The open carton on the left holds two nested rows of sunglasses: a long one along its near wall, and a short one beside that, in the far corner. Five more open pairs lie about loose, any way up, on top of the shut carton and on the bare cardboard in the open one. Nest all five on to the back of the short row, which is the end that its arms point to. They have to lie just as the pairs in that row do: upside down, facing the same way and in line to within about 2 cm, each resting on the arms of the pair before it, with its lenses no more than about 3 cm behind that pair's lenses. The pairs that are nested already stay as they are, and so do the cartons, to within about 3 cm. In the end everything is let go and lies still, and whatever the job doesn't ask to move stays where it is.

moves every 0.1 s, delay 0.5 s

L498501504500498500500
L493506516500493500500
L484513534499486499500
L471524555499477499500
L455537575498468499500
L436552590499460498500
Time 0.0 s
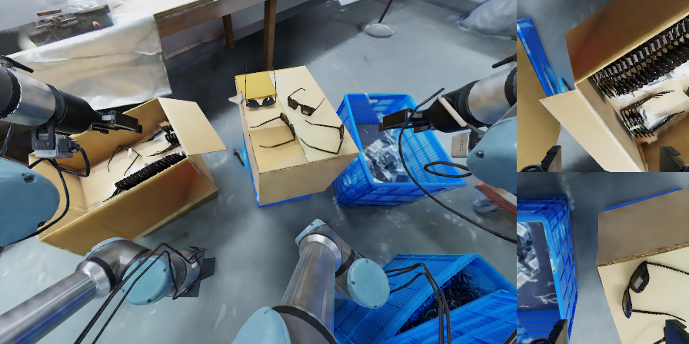C563 R594586326501588548400499504087 L410588328501588547400501500088

L445545573499467499500
L430559576499462499500
L413574575500458499500
L427563559500466499500
L409580558501461499500
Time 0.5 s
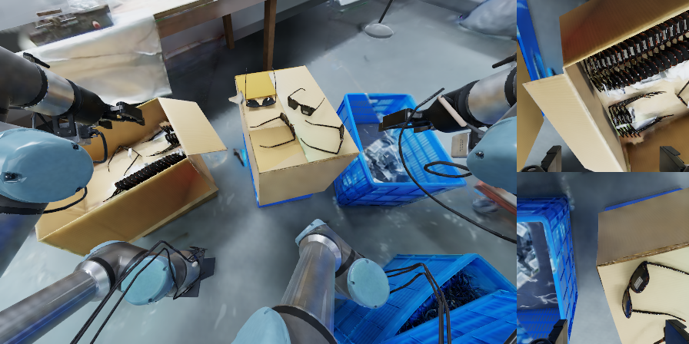C563 R594586326501588548400499504087 L404593340493589546402502483088

L431561539501471500500
L413578538501466500500
L398594531501462500500
L415579523501469500500
L405591515502466501500
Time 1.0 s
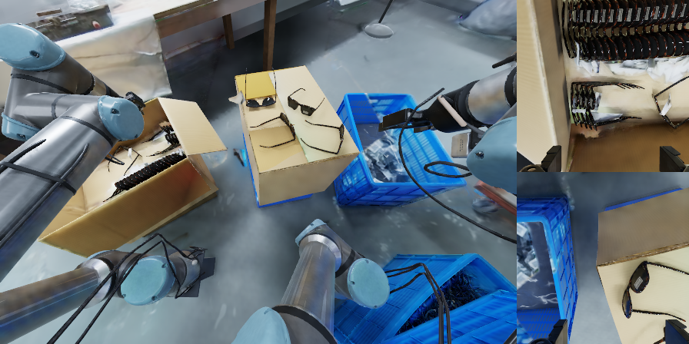C563 R594586326501588548400499504087 L385609361479589540414502449088

L403595505502466501500
L424576501502473501500
L425576495502473501500
L435568491502477501500
L447556490501481501500
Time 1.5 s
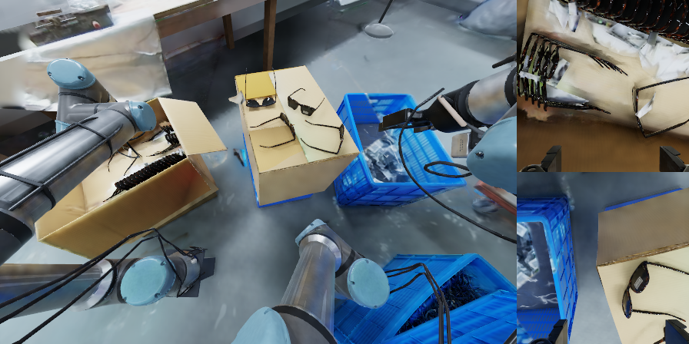C563 R594586326501588548400499504087 L357635374465589529440503420088

L463540492501487501500
L477524495500492501500
L488513497500496501500
L494506499
L497503500
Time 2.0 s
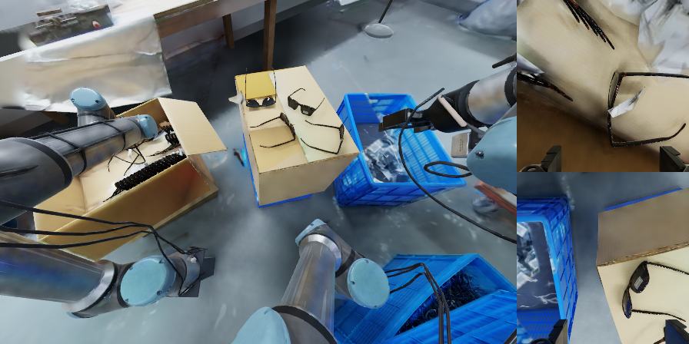C563 R594586326501588548400499504087 L333659374457588520466504406088

L498501500
hold
hold
hold
hold
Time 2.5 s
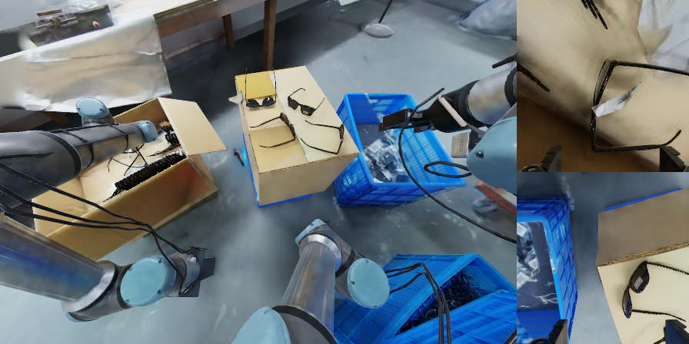C563 R594586326501588548400499504087 L326667372455588516475504403088

L501504504501500499460
L502509508501500499460
L502513512501500499460
L502513512
L502514512500500500460
L501514511500500500471
L500514511500500500485
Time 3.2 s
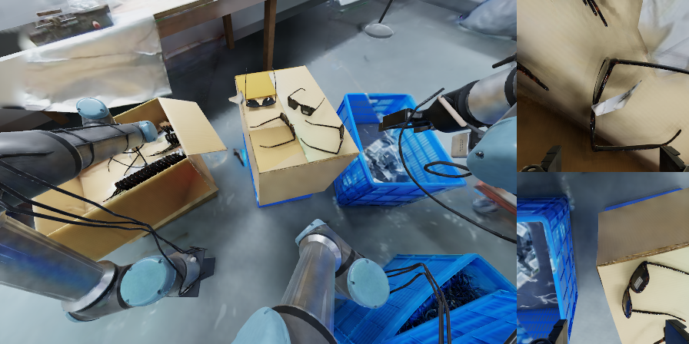C563 R594586326501588548400499504087 L326667373454588516475505403088

L500513510500500500487
L499513509500501500493
L500509507
L499509505
L498508504
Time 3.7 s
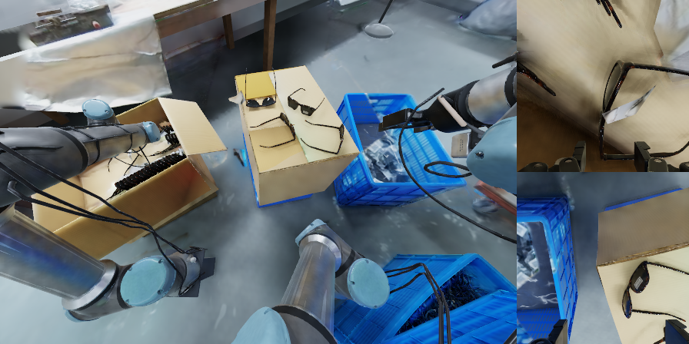C563 R594586326501588548400499504087 L326671376455588516475505403045

L498509503
L497509502
L497508502
L497508502
L497507502
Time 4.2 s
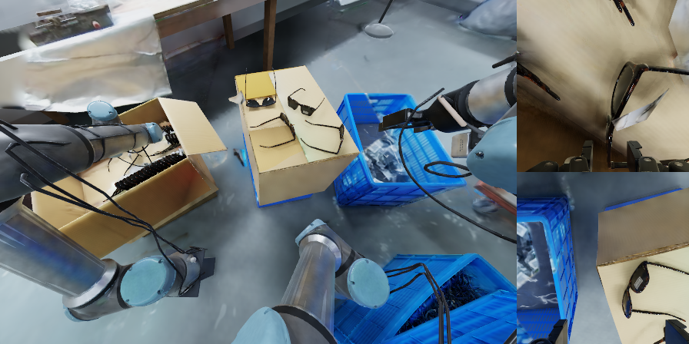C563 R594586326501588548400499504087 L325674378455588517475505403035

L498506502
L498505501
L498505501
L498505501
L499504501
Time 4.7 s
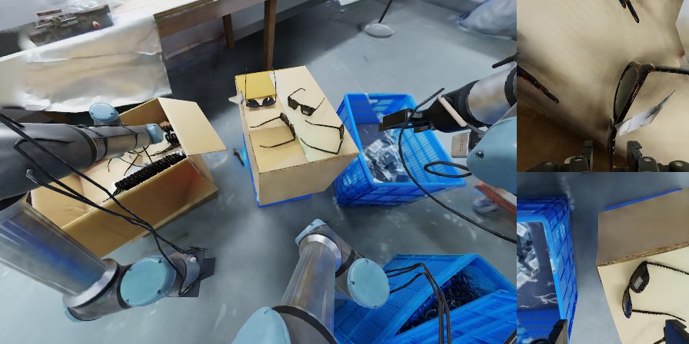C563 R594586326501588548400499504087 L324677379455588517474505403035

L499504501
L499504501
L499504501
L499504501
L499504500
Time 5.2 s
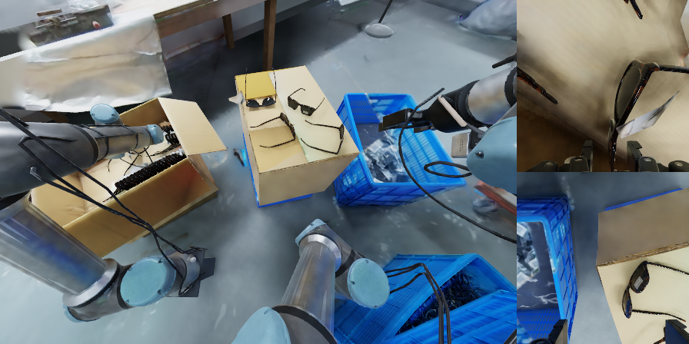C563 R594586326501588548400499504087 L324679379455588517474505403035

L498504500
L499503500
L499503500
L499503501
L499502501500500499466
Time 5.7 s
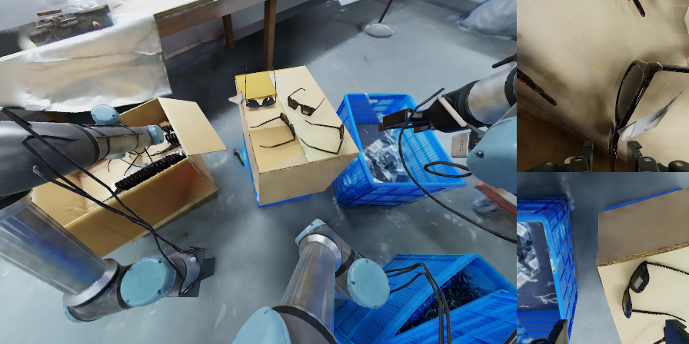C563 R594586326501588548400499504087 L323680380455588517474505403035

L500502501500500499466
L500501500500500500466
hold
L500501499500500500476
L500501500500500500490
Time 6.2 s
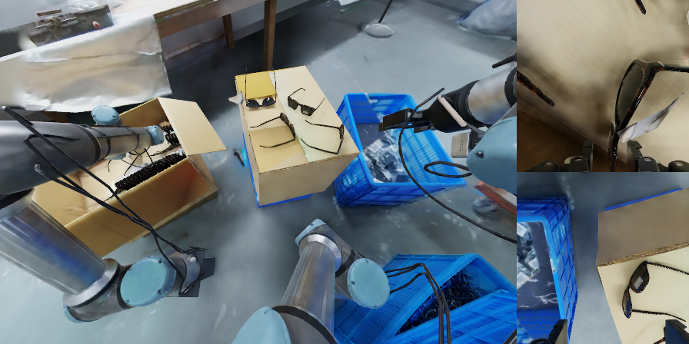C563 R594586326501588548400499504087 L323681380455588517474505403035

L501501500500500500494
L501501500500500500495
L501501500500500500495
hold
hold
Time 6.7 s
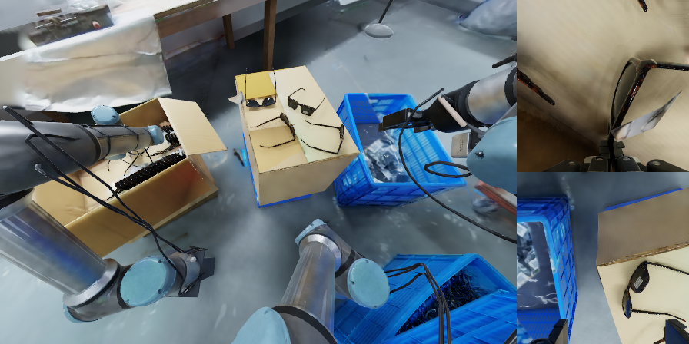C563 R594586326501588548400499504087 L322681380455588517475505403006

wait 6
L501492500
L503470500
L507437498
L510400495
L514370487
L512391487
L515382478
L517383470
L518386465
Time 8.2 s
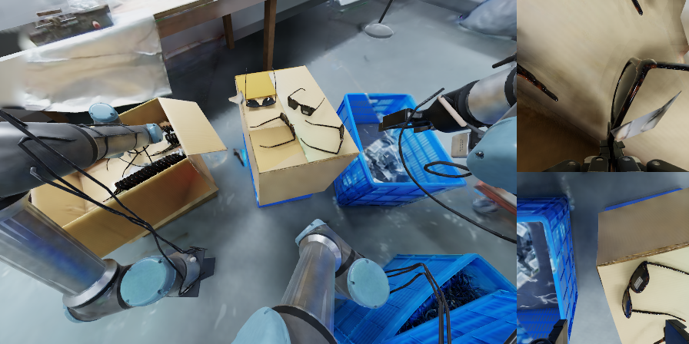C563 R594586326501588548400499504087 L323675380455588516475505403006

L516404467
L511432475
L507458484
L503476491
L501487496
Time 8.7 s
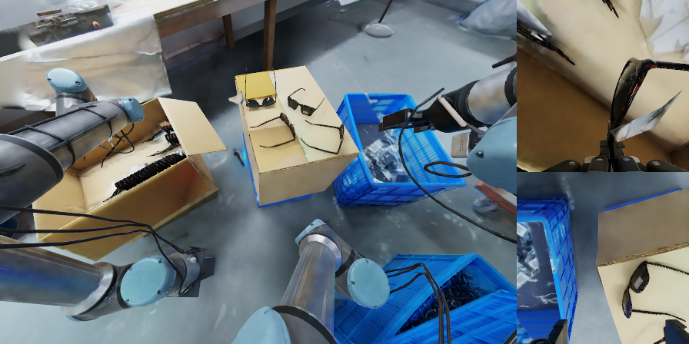C563 R594586326501588548400499504087 L328641375455588516475505403006

L500493499
L499498500
L499501502
L499503502
L499504502
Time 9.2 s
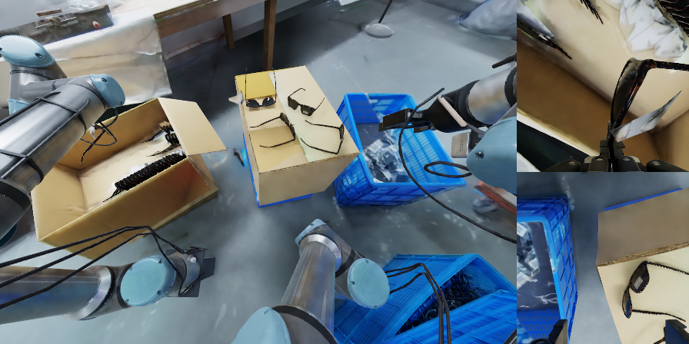C563 R594586326501588548400499504087 L331622368455588517475505403006

L499504502
L499504501
L500503500
hold
hold
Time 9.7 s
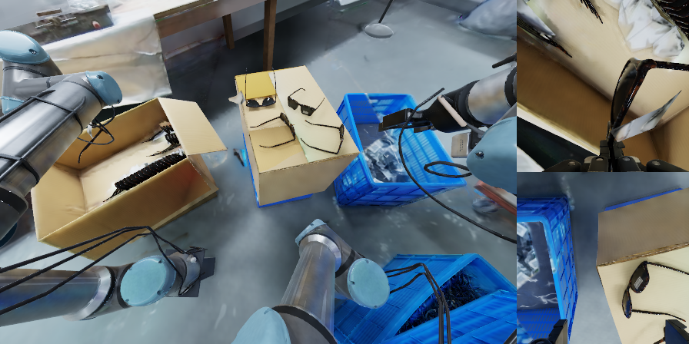C563 R594586326501588548400499504087 L331620367455588517475506403006

hold
hold
L504498503501500500495
L516494515505500499495
L534489532510500497495
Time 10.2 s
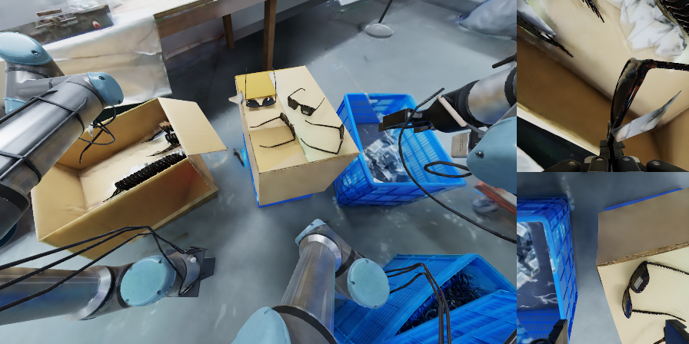C563 R594586326501588548400499504087 L331621368455588517475506403006

L558482553517500495495
L586474572523501492495
L615465587529501488495
L597469570524501489495
L620462575527501485495
L591470553520501488495
